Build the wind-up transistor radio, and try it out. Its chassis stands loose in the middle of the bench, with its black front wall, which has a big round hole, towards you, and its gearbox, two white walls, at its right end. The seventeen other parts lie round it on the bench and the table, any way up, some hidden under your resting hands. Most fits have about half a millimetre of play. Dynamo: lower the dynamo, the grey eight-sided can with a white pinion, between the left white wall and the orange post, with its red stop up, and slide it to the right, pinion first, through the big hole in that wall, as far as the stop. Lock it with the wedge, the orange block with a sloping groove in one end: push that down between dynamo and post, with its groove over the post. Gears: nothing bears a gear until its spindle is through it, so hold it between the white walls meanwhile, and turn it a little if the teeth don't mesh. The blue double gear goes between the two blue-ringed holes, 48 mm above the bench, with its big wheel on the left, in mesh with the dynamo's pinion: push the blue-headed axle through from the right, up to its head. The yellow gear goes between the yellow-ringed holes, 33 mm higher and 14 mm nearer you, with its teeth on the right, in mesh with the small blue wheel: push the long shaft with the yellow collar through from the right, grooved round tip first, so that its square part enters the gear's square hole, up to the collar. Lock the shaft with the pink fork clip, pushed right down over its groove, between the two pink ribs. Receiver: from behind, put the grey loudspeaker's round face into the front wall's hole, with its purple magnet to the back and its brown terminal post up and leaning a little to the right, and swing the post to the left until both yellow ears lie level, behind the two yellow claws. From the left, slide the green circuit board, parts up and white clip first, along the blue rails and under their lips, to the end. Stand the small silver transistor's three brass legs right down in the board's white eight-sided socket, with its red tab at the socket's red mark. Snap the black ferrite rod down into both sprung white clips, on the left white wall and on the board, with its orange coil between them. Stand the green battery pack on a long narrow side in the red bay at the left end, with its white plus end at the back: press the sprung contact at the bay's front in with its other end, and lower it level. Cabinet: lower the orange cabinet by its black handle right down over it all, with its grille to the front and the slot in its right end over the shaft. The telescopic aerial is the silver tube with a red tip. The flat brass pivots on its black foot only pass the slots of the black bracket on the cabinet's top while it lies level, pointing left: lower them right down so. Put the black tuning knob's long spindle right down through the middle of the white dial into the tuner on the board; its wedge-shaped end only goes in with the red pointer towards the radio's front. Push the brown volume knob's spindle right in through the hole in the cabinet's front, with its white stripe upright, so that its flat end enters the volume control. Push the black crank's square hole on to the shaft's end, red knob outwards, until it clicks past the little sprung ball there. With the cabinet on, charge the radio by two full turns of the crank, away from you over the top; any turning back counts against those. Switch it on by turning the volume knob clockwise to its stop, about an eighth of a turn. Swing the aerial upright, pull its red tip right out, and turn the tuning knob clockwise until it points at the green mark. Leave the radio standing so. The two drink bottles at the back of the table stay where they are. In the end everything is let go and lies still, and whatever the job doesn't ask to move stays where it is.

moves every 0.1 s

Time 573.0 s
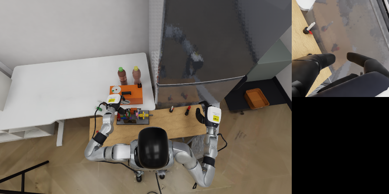C562 R584725348462552576533430564023e572718249 L462745360545586522482485597065e430714279

L455499507499483503500
L453501506498482503500
L451502505498482503500
L449502505498481503500
L453502505498482503500
